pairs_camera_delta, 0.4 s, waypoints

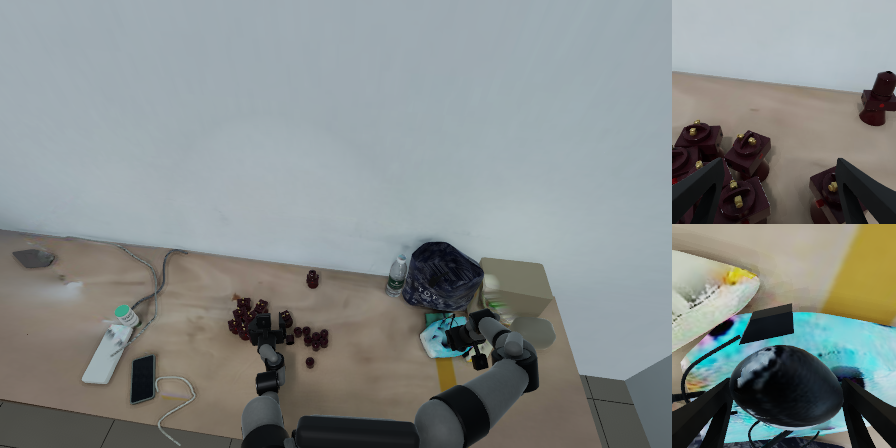R 422 405 1235, -5 54 84, -97 17 -17, 69. L -230 316 1226, -10 -58 81, 100 -6 8, 71. Camera 1240, 1 -67 -74

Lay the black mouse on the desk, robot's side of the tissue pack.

R: position x=+1 y=+1 z=-1 rotation rx=+0.2 ry=-0.1 rz=-0.2 grip=-10 | L: position x=-34 y=+48 z=-28 rotation rx=+0.6 ry=-7.9 rz=-9.2 grip=+1
